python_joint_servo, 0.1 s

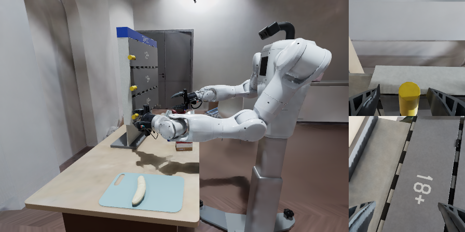R joints -94 -36 82 -99 -51 -19 1, 528 -257 219, 85 50 -17, 5 25 97, 67. L joints 65 -99 -107 -70 -77 42 2, 657 96 200, 87 -50 -1, 1 0 100, 51. Camera 317 903 447, 17 -95 -27, -98 -17 0
right.servo_j([-1.646, -0.632, 1.428, -1.736, -0.888, -0.328, 0.017])
right.gripper.move(0.067)
left.servo_j([1.128, -1.723, -1.859, -1.215, -1.335, 0.730, 0.037])
left.gripper.move(0.051)

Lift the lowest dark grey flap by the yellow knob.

right.servo_j([-1.560, -0.564, 1.392, -1.672, -0.974, -0.447, -0.005])
right.gripper.move(0.066)
left.servo_j([1.116, -1.703, -1.828, -1.199, -1.363, 0.708, 0.037])
left.gripper.move(0.050)
